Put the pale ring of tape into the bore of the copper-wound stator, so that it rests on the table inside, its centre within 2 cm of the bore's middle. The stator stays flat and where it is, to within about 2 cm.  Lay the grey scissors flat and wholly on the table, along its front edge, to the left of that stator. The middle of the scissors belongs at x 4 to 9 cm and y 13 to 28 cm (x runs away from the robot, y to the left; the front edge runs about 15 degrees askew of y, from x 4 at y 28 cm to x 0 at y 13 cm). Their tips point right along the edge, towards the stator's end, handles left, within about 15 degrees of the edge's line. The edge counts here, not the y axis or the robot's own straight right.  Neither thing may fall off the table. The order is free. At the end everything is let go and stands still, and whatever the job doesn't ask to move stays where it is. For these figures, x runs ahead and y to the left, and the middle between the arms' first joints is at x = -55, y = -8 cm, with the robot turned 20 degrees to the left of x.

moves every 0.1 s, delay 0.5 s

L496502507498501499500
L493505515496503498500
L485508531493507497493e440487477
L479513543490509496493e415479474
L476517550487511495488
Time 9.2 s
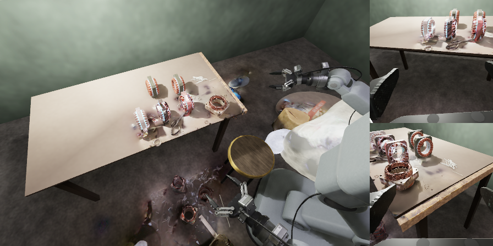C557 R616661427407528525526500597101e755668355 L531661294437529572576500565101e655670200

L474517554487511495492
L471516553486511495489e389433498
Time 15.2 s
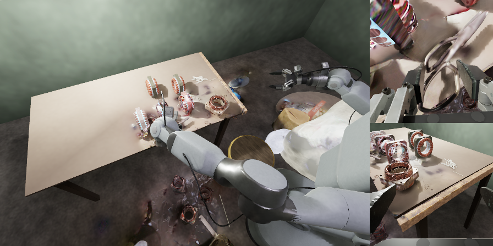C557 R616661427407528525526500597101e755668355 L494695375507585552599500487041e550606274

L510519507499507500490
L502519501
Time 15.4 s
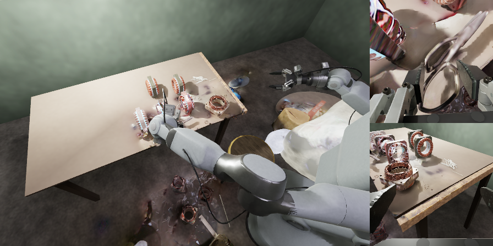C557 R616661427407528525526500597101e755668355 L499695377516585551596500471041e551607280

L499517499
L498509498500500501521
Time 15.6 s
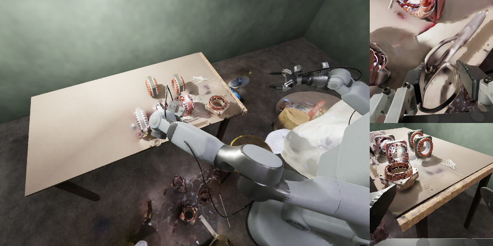C557 R616661427407528525526500597101e755668355 L506696381524585548589501454041e554611288

L499504499500500500521
L500503499500500500518
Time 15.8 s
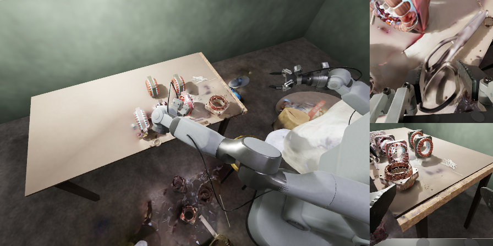C557 R616661427407528525526500597101e755668355 L509699383527585546586500448041e556614293

L500503499500500500506
L501503499
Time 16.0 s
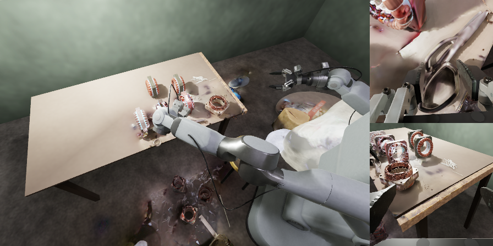C557 R616661427407528525526500597101e755668355 L509703383527585545586500449041e557617295

hold
Le498501496
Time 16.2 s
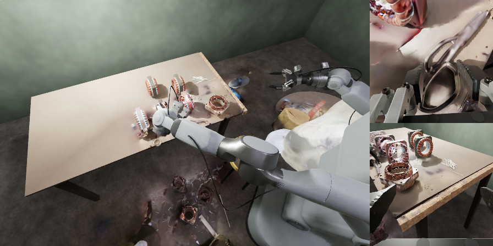C557 R616661427407528525526500597101e755668355 L509703383527585545586501448054e557618295

Le498500495
L502499501e498499496
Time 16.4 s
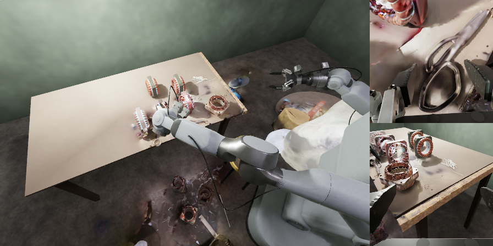C557 R616661427407528525526500597101e755668355 L509703383527585546586501448060e557618296

Le498498496
hold
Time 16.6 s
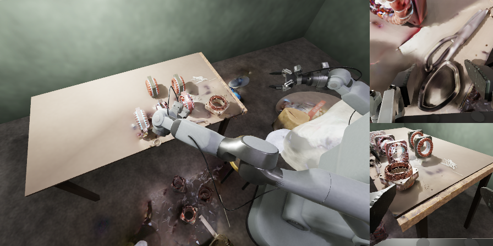C557 R616661427407528525526500597101e755668355 L508703383527585546586501448060e558618296

hold
hold
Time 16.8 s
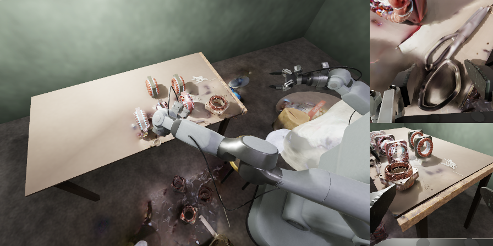C557 R616661427407528525526500597101e755668355 L509703383527585546585501448060e558619296

hold
hold
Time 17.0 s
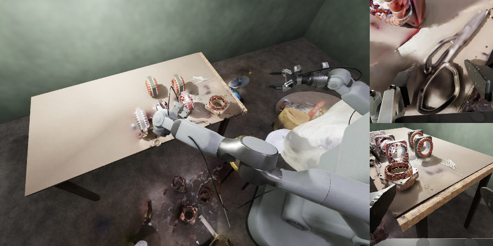C557 R616661427407528525526500597101e755668355 L509704383527585545585500448060e558619296

hold
hold
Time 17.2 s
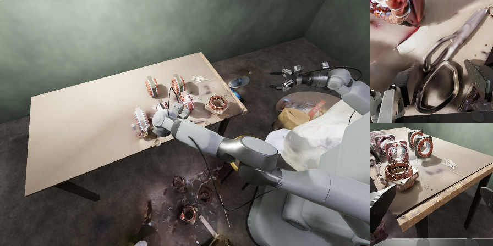C557 R616661427407528525526500597101e755668355 L509704383527585545585500448060e557619295

L499492499
L499484499
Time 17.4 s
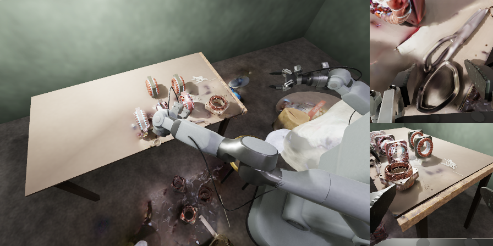C557 R616661427407528525526500597101e755668355 L509704383527585545585501448060e557619295

L492475494498499503500
L486471489497499506500
L472479478494500512486
L460491470490499517486
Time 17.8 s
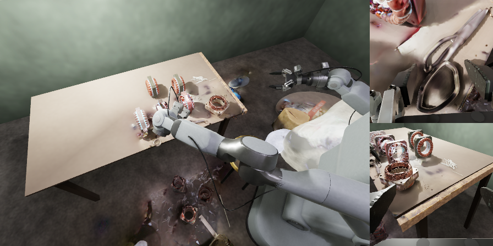C557 R616661427407528525526500597101e755668355 L509703383527585545586500448060e557618295

L456496466489498518480
L456496465489498518487
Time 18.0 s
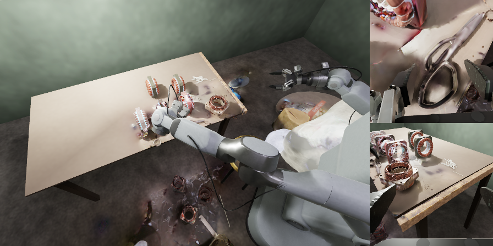C557 R616661427407528525526500597101e755668355 L507699382525586545586501449060e555613292

L456496465489498518482e497487486
L458496467489499518487e497492488
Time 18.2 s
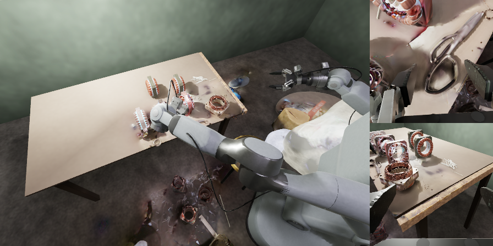C557 R616661427407528525526500597101e755668355 L501693378517589542586507450056e554607288

L469496479493499513487
L477496484495499510492
